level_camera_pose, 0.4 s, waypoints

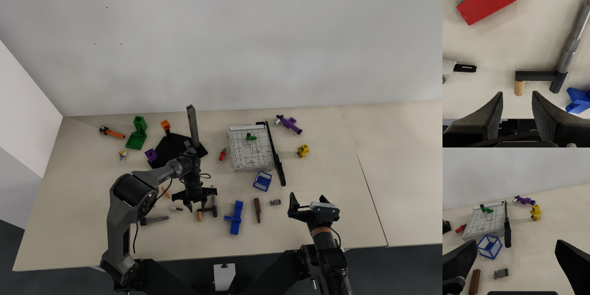R 290 843 323, -4 34 94, 98 18 -3, 99. L -91 974 336, 7 93 -37, 99 -2 14, 36. Camera 992, 0 85 53, 100 0 0
R573711331496534594598518497099 L477744334507593463599498514036

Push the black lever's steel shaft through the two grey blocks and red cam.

L478744332507592461599498514035
